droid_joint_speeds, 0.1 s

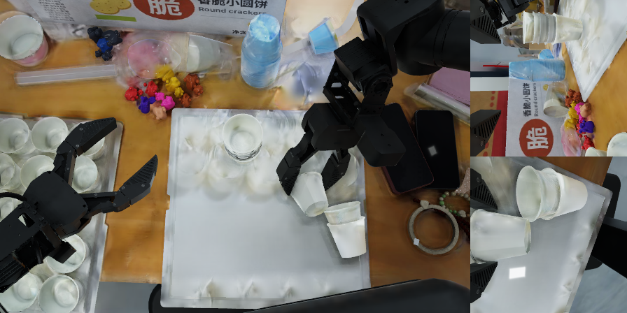R joints -80 -42 115 -80 3 -59 54, 268 -115 32, -48 28 -83, 3 95 31, 68. L joints -20 96 -64 -136 -125 18 -4, 364 150 178, 60 -76 -26, 79 62 0, 84. Camera 159 34 798, 24 -4 -97, -18 -98 0

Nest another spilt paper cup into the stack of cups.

[0.00, 0.00, -0.01, -0.03, 0.02, 0.03, 0.00, 0.44, 0.00, 0.00, 0.00, 0.00, 0.00, 0.00, 0.00, 0.22]
